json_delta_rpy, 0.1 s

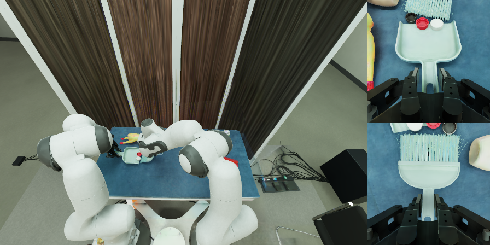R 471 129 85, 0 -5 -100, 100 -10 1, 20. L 466 401 64, 4 -49 -87, -100 -8 0, 32. Camera -111 -57 1082, 66 -1 -75, 3 -100 3

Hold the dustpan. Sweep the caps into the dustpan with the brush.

{"right": {"grip": 0.00}, "left": {"position": {"x": -0.1, "y": 0.4, "z": 0.0}, "rotation": {"roll": 0.1, "pitch": 0.0, "yaw": 0.1}, "grip": 0.00}}
